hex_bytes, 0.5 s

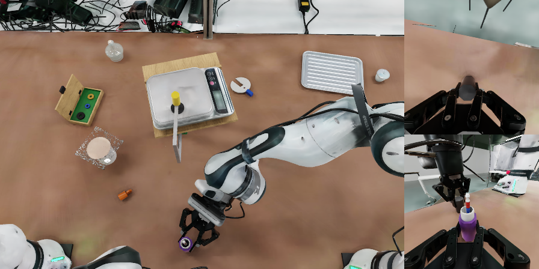R -58 975 65, -55 40 -73, -80 1 61, 41. L -92 975 -56, -4 100 0, -98 -4 -17, 40. Camera 1023, -1 91 42, 100 1 0

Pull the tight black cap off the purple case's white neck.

800800800800800800FFF7FC8058098058017FFFFF
